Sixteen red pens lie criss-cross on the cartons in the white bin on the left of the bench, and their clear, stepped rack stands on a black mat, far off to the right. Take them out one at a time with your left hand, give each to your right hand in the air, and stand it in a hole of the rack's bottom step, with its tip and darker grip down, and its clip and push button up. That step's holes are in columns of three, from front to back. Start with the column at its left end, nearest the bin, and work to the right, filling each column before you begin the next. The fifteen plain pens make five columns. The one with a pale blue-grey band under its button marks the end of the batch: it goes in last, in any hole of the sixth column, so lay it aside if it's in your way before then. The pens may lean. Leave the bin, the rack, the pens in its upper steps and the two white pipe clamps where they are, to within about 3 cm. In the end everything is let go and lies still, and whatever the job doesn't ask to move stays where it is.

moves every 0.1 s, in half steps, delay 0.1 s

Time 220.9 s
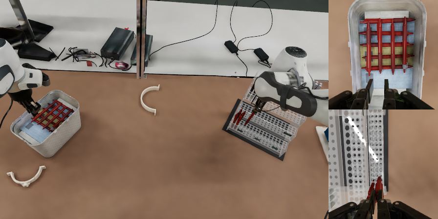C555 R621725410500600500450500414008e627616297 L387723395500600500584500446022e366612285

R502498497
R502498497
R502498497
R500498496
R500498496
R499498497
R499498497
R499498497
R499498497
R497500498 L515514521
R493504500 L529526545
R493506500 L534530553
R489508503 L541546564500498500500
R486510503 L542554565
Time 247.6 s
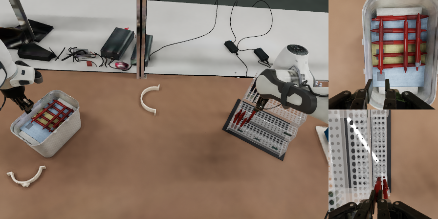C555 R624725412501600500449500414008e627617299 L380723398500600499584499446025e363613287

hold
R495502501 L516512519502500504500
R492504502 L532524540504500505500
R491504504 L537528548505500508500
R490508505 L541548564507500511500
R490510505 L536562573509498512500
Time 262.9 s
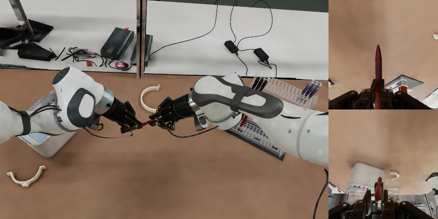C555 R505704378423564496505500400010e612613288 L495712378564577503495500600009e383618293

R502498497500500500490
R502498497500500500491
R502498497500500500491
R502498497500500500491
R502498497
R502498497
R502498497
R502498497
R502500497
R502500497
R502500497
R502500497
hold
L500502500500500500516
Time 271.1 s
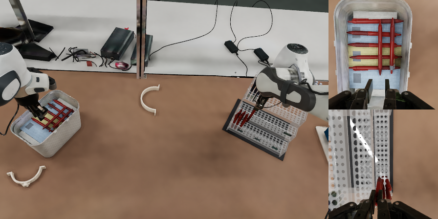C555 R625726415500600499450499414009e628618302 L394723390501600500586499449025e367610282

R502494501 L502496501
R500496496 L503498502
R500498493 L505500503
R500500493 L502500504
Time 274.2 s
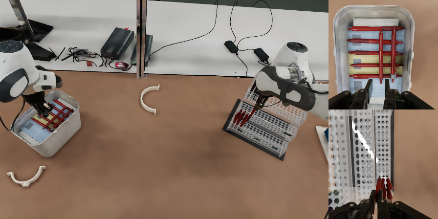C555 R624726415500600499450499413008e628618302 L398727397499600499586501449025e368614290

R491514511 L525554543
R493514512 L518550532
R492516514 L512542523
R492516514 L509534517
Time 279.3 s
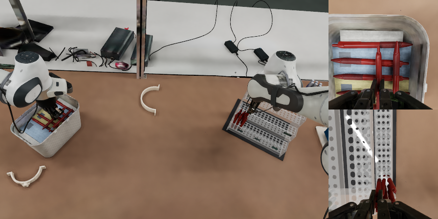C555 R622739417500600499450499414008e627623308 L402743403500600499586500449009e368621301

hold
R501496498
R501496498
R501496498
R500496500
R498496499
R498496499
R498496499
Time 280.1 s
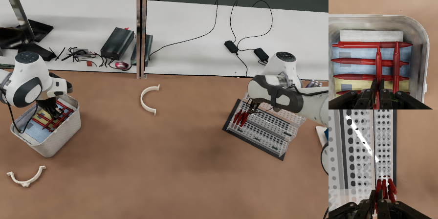C555 R622739417500600499450499414008e627623308 L402743403500600500586500449009e368621301

R498496499500500500535 L500470500
R498496499500500500535 L500440500
R498496499500500500535 L500436500
R498496499500500500523 L505418496
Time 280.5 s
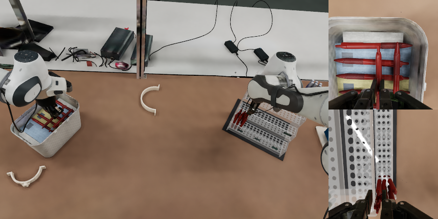C555 R622739417500600499450500414033e627623308 L401739404499600501586501449009e368620299

R498498499500500500511 L512408491497502498492
L520414491496502495492
R491472495 L545424483495510490492
R486444492 L567436477495516485492
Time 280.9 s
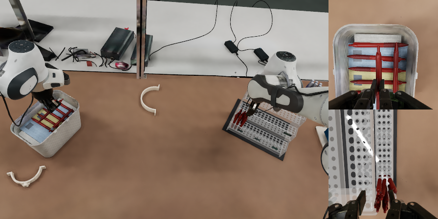C555 R622738418501600500450500413044e627622307 L402727403498600503586503449009e369617295

R483430490 L574452474493520484492
R463426480497498505500 L577464474494522483492
R444432476498498508500 L577472474495526481492
R429440471496496511500 L578476475496528479492
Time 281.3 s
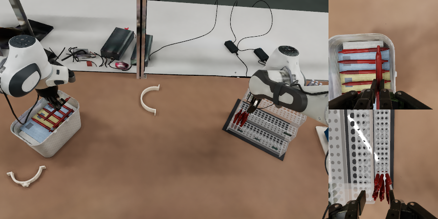C555 R618728416499600500451500413044e626619303 L413721401505600503581497441009e370615292

R443462478497496510500 L556482480496522484492
R439472473496492514500 L558484481499522483492
R432476469499488518500 L561484480500522481492
R422474463498484522500 L572484478502526478492
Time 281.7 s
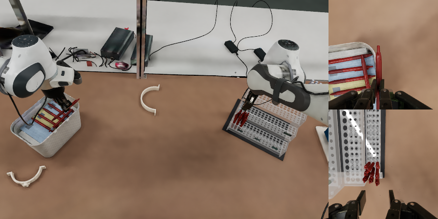C555 R608721413493600500453497412044e625617299 L421719398512599501574492433009e370615291

R441480467497486517500 L556486480501520482492
R440476464499486518500 L559486479503520483492
R434476463499486521500 L563486477504522481492
R423474458500484523500 L573486476505526480492
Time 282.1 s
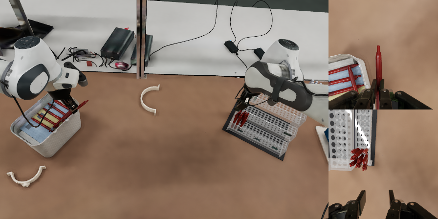C555 R598718410485599499458493409044e624615296 L429718396518598502568489427009e371615290

R442480465500486516500 L555488479503520483492
R442478465501486517500 L556488477503520483492
R436476464502486520500 L560486478506522483492
R423474461502484524500 L570486477508526479492
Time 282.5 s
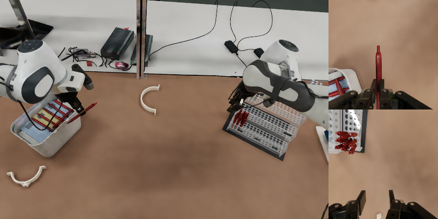C555 R588715406476597499465490407044e623614293 L438718394525597502559486421009e372614290

R442480468501488517500 L556488480506520483492
R440480468503486518500 L557486478506520483492
R433478467505486519500 L560486478506522483492
R421474464504484524500 L570484477508524479492
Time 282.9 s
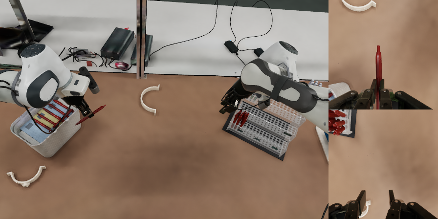C555 R576711401465594498473487405044e623612289 L448717391533594502549485414009e372614289

R442480472504488516500 L555486482506518483492
R439478473506488517500 L558486481508520484492
R433476471507488520500 L562486482509520482492
R422472467507486523500 L572486480510524480492
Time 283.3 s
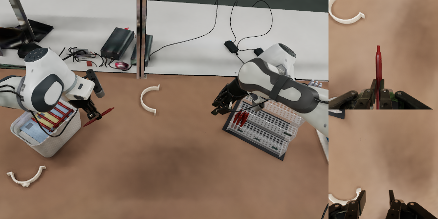C555 R567708397457590497479486403044e622611287 L455716389538592503541486410009e373614289

R441480474507490516500 L557488483506518483492
R438480475509490517500 L559490484507518481492
R432476473509490520500 L565490485510520480492
R423474470512488523500 L575490484511524478492
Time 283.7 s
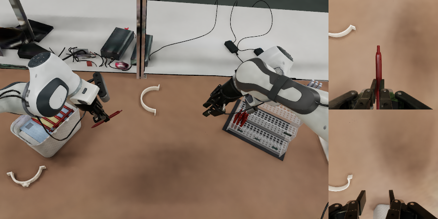C555 R557704393449586496486487402044e621610285 L463715386544590503532488406009e374614288

R443480478509490517500 L563492489508518484492
R440480476509490517500 L567492489507518481492
R434476474509490520500 L572492489508520479492
R421472471512490523500 L582490488512522477492
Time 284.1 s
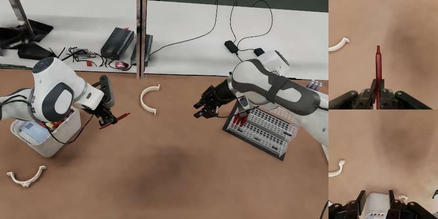C555 R545700388439579495493489401044e620610282 L472713383551586504522492403009e374614289

R441480478511492516500 L566494491507518481492
R439484477511492516500 L567492489507516481492
R433482476512492519500 L572490489510518480492
R420480473513490522500 L583488487512520477492
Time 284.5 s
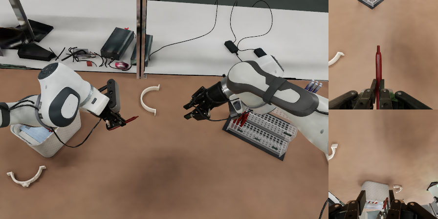C555 R535697385432573495499493400044e619609281 L481713381556583504513496401009e375615291

R440488480511492516500 L569490490509516482492
R435494480509494512500 L563490491505512484492
R429500483509496512500 L561490495503508488492
R417502483508496514500 L566486495503506488492
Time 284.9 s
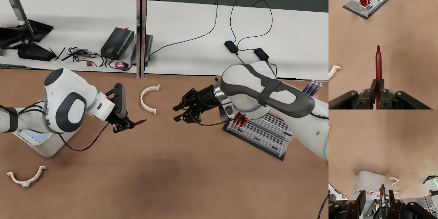C555 R525696381427568495503496400044e618609280 L487713378560580504508500400009e376616293

R433506488507496511500 L559486498500506488492
R439518496505498508500 L547486503499504490492
R448528506 L534488509498504492492
R449534511 L528488512498502492492
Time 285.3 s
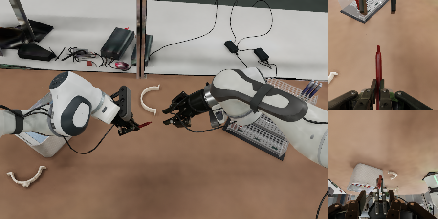C555 R516696377424565496505500400044e616610280 L492712376561579504506501400009e377617294

R451536512 L525490513498502492492
R457528514 L523490512498502492492
R460522516 L523492509498502492492
R463516520 L519494504499502495492
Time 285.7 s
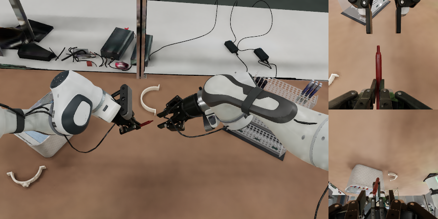C555 R512700376425566496505499400044e614610282 L494712378562578504506501400009e377618295

R464512521 L512496500
R463512522 L505498499
R462512524 L500498496
R461512523 L498498496
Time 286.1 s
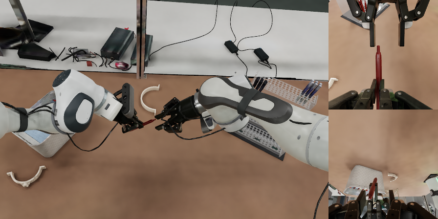C555 R510702375425566496504499400044e614611283 L496711378564576503505500400009e377619297

R465510523 L495498497
R469506524 L495498497
R474502524 L495498497
R477500523 L494498499
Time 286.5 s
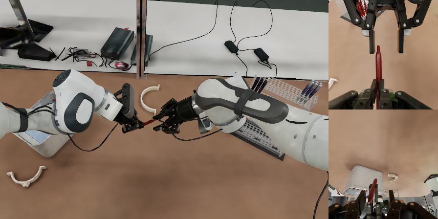C555 R508704375425566496505499400044e613612285 L496711378565576503505500400009e377619297

R477498523 L494498499
R479500520 L494498499
R486502515 L494498499
R492502509 L494498499
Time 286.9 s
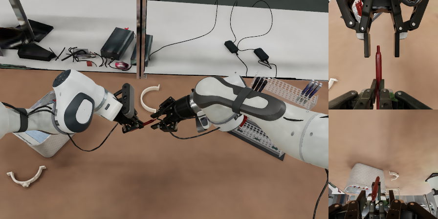C555 R506703377424565497505500400044e613612287 L496711378565576503505500400009e377619297

R500500504 L495500497
R504498500 L495500497
R505496496 L495502497
R503496495 L495504497
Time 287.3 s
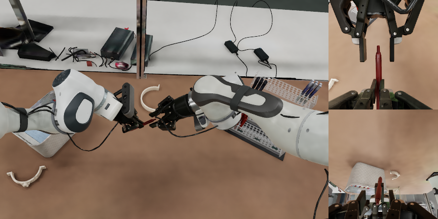C555 R505704379423564496505500400044e612613289 L496711378565576503505500400009e377619296

R504496493 L495504497
R504496493 L495504497
R505498496 L496502500
R505498496
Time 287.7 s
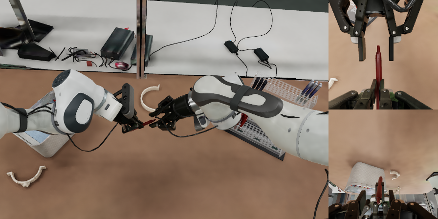C555 R505704379423564496505500400044e612613289 L496711378564577503505500400009e377619296

R505498496
R505498496
R505498496
R505498496
R506498494
R506500494
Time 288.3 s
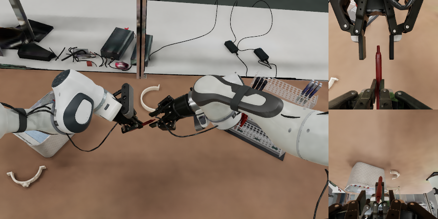C555 R505703379423564497505500400044e612613289 L495711378564577503505500400009e377619296

R506502494
R506502494
R503502495498500499460
R502502497498500499460
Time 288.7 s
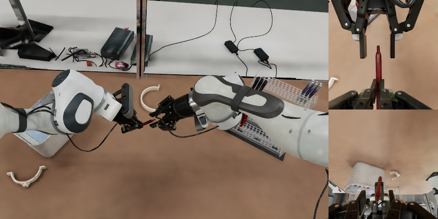C555 R505704378423564497505500400042e612613288 L495711378564577503505500400009e377619296

R501500498498500499460
R500500500498500499475
R500500500498500499490
R500500500498500499491
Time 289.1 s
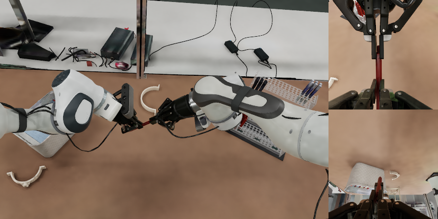C555 R505704378423564497505500400008e612613288 L495711378564577503505500400009e377619296

R500500500498500499491
R500500500498500499491
hold
hold
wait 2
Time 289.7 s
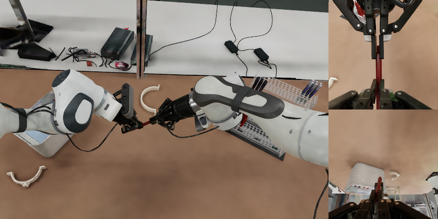C555 R505704378423564496504500400008e612613288 L495711378564577503505500400009e377619296

hold
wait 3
L501500503500500500517
L501500503500500500517
L487490502500500500517
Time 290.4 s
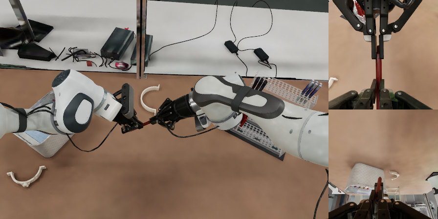C555 R506704378424565496505499400009e612613288 L495711378564577503505500400018e377618296

L477478500500500500507
R523484504 L455472497
R549470508 L437472492
R576468513499502495491 L427482489495500504500
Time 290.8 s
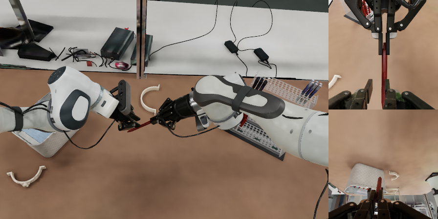C555 R507703378424565496505499400009e613613287 L492708380564577504507500400025e376617294

R595470513496506488491 L427496486493498508500
R603478511493508484491 L430504484492494509500
R576488501494508487491 L455506482493496508500
R576496501494510483491 L458510484492494509500
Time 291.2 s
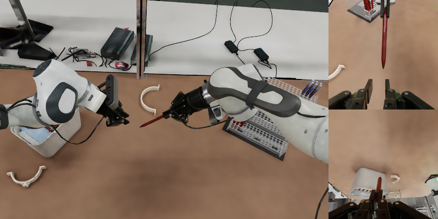C555 R521697382428569496502496400009e616611283 L480706381562579504510497401025e374614289

R580502503492512479491 L458512484491490511500
R590502505489514472491 L451514489487488513500
R572500504491510480491 L458512489491492511500
R573498507493512480491 L454514491492492514500
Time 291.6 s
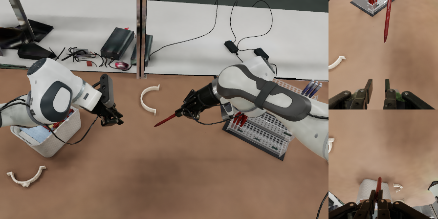C555 R531697384436576496497492400009e618609280 L476707381559580503516493402025e373613286

R577498511492512479491 L451518492492492516500
R588498513492514474491 L444520492491490518500
R566496511492510481491 L454518491492492516500
R566492514494512483491 L451518492492492516500
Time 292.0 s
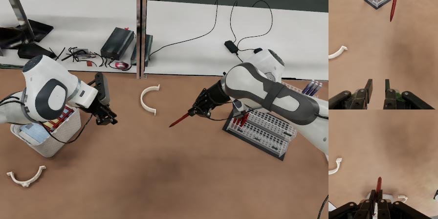C555 R545697385447585497488489401009e619608278 L469708382555583503523488403025e373612284

R570492516493512480491 L450520491491492518500
R581492521494514475491 L444522492491490518500
R560492517495512481491 L453520493495492516500
R561490518495512481491 L451520492494492517500
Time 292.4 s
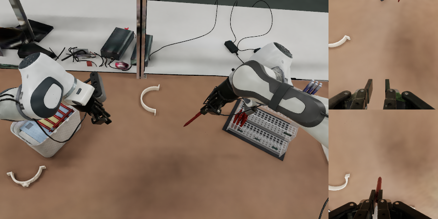C555 R557696387458591498479488403009e620608277 L463709382551586503530485406025e373611283

R568492520496512479491 L449522492493490519500
R581492521494514475491 L441522493492490521500
R560492517496510484491 L453518493495492516500
R561492518496512484491 L453520493495492516500
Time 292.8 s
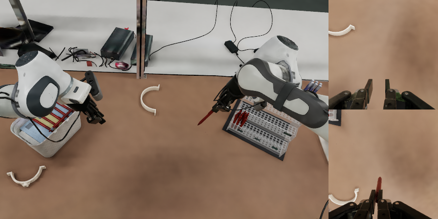C555 R567696389468595498471489405009e621608276 L458710383546589503537484408025e372611282

R568492520498512480491 L449520492494490517500
R580492522497516475491 L441522493493488519500
R557494518497510482491 L453520493494492517500
R559492519499512483491 L451520492494492517500
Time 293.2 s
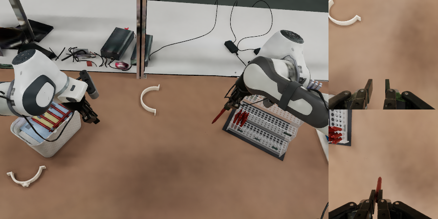C555 R580694392481598499461492408009e622608277 L451711384541591503545482412025e372610281

R564494522498512480491 L449520492494492517500
R576496525498514476491 L443522494493490519500
R555498521499510483491 L453518493495492516500
R556498524498508487491 L452518494495492516500
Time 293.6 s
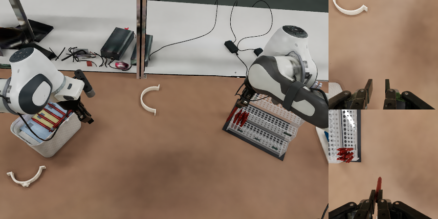C555 R592693394493600500453497412009e623608277 L445713384536593502551482416025e372610280

R562500525499506490491 L450520493496490519500
R576500529497506489491 L443522494495488520500
R557502525498502492491 L453520493497492517500
R558502528 L453518493497492517500
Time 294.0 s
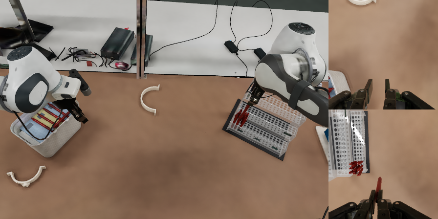C555 R602692395499600500449500414009e624608277 L440714385531595502558483420025e371610280

R559504531 L449520492496492519500
R571504533 L443520494495488520500
R558506532498492503491 L453518493495492516500
R561512534498492503491 L452518494497492517500
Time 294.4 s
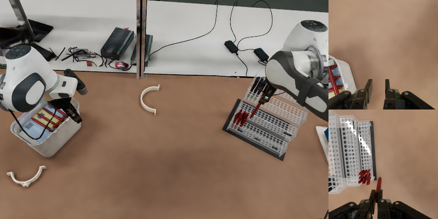C555 R613690397501600500446501416009e625608277 L434715385526597502564484425025e371610280

R563516538498490503491 L449520495497490517500
R571520541498490503491 L442520496496488519500
R553520539498490503491 L453518493497492517500
R535548539498490503491 L450518493497492517500
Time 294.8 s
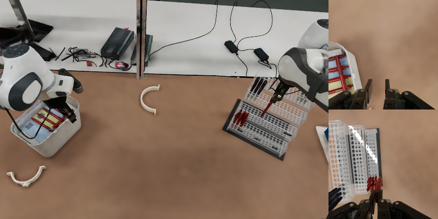C555 R627690399501600501446501416009e627608279 L427717386521598501571486431025e370610280

R515574542498490503491 L448520494496490519500
R506594544498490503491 L442520496497488521500
R496610542499490502491 L439520496497486521500
R488620535501490503491 L439520496498486520500
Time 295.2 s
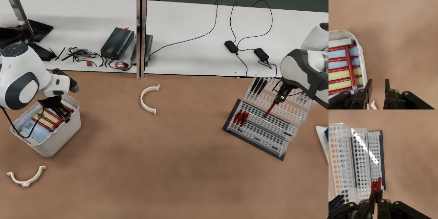C555 R630697402501600499446500416009e628609283 L421718386515599501577489437025e370610280

R481618531501490503491 L441520497498488520500
R479590523501490503491 L454518496497492517500
R477578519501490503491 L454520496498494515500
R477566519502490501491 L454520496498494515500
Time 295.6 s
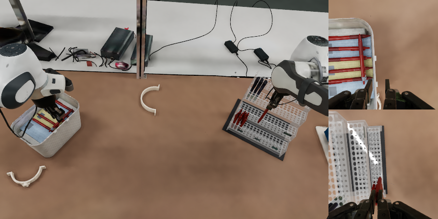C555 R629712405500600498446499416009e628612289 L413719387509600500583493444025e369610280

R477564519503490502491 L453520497498494515500
R478562517503492502491 L455520497498496515500
R479552515502492501491 L467518497499498513500
R482548515502492501491 L473518495498502511500
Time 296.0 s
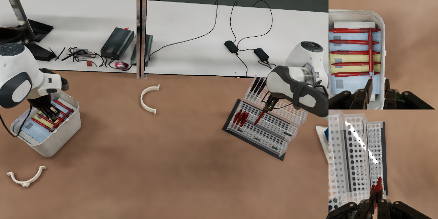C555 R628718405501600499447499415009e628613291 L407720388505600500586496449025e369610280

R482542515502492501491 L475518494499504509500
R482542515502494504491 L473518495499504509500
R482544515502494504491 L470518496499504509500
R480544514501494503491 L472518497499504509500
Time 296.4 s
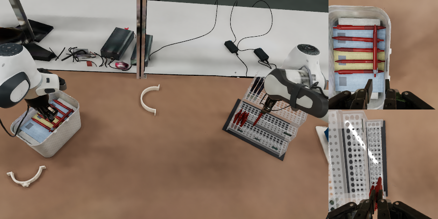C555 R628720406501600499447499415009e628613292 L405721388504600500587497450025e368610280

R480544514501494503491 L472518497500504507500
R480540514501494503491 L477516496500506507500
R482534515503494502491 L484514495500506507500
R483528513503494502491 L490514494500508507500
